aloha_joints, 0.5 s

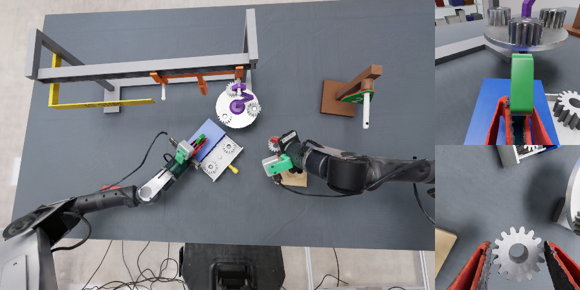R joints 20 131 -44 -46 -66 -27, 388 -145 115, 37 38 -85, 77 39 50, 42. L joints 8 136 -63 135 36 -94, 420 83 67, 72 -66 -24, -68 -74 -1, 10. Camera 304 -8 717, 15 7 -99, -2 -100 -7
[0.139, 2.370, -1.104, 2.357, 0.625, -1.643, 0.10, 0.348, 2.289, -0.775, -0.796, -1.148, -0.465, 0.42]

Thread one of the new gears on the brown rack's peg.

[0.139, 2.370, -1.104, 2.357, 0.625, -1.643, 0.00, 0.249, 1.922, -0.472, -1.267, -1.317, -0.873, 0.25]
